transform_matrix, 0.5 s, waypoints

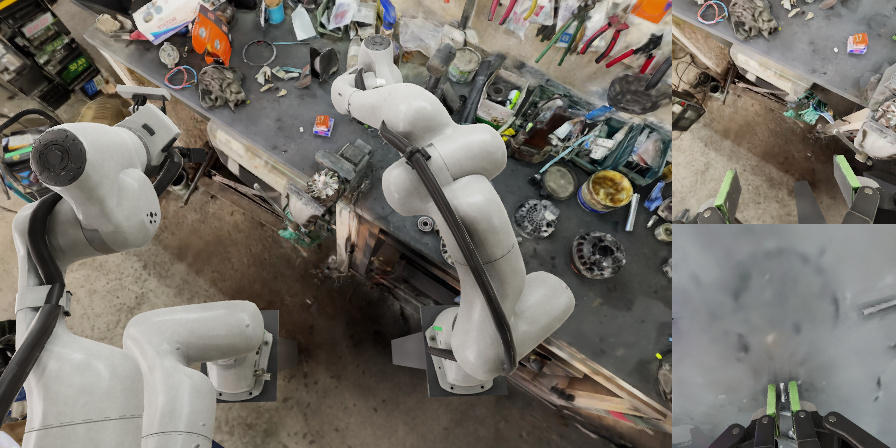R 682 -89 14, -1 0 -100, 64 -77 0, 13. L 354 354 401, 50 -1 -87, -2 -100 0, 87. Camera -45 32 1088, 33 0 -94, -3 -100 -1
right matrix: 0.769 0.639 -0.008 0.682 0.639 -0.769 -0.004 -0.089 -0.009 -0.002 -1.000 0.014; gripper: 0.013
left matrix: 0.868 -0.020 0.496 0.354 -0.019 -1.000 -0.008 0.354 0.496 -0.003 -0.868 0.401; gripper: 0.087

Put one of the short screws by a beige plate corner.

right matrix: 0.769 0.639 -0.008 0.682 0.639 -0.769 -0.004 -0.089 -0.009 -0.002 -1.000 0.023; gripper: 0.000
